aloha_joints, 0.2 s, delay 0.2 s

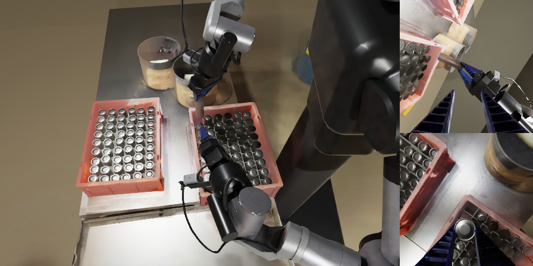R joints -78 -51 75 -119 -58 86 41, 360 -126 220, 32 -13 -94, -65 -75 -12, 30. L joints 6 40 -11 -115 106 45 51, 320 63 272, 42 -87 -25, 50 -1 87, 44. Camera 296 468 860, 6 -57 -82, -99 -10 0
[0.099, 0.695, -0.187, -2.010, 1.851, 0.794, 0.891, 0.42, -1.353, -0.891, 1.314, -2.081, -1.018, 1.504, 0.713, 0.29]

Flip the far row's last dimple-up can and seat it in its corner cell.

[0.091, 0.690, -0.204, -2.013, 1.833, 0.781, 0.879, 0.43, -1.240, -1.118, 1.156, -2.111, -1.212, 1.244, 0.620, 0.00]
